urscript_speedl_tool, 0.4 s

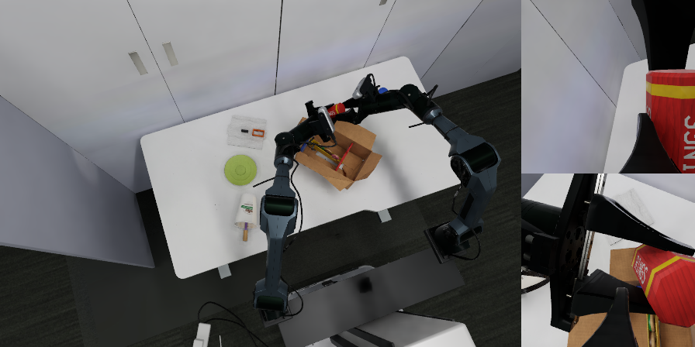R 270 1140 546, -74 66 12, 43 33 84, 62. L 239 1164 554, 73 26 63, 47 49 -74, 38. Camera 1455, 0 96 28, 100 0 0

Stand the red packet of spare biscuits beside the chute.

speedl(in_tool([-0.002, 0.001, 0.020, 0.00, 0.00, 0.00]), a=5) # right
rq_move(96) # right
speedl(in_tool([0.000, 0.000, 0.000, 0.00, 0.00, 0.00]), a=5) # left
rq_move(175) # left
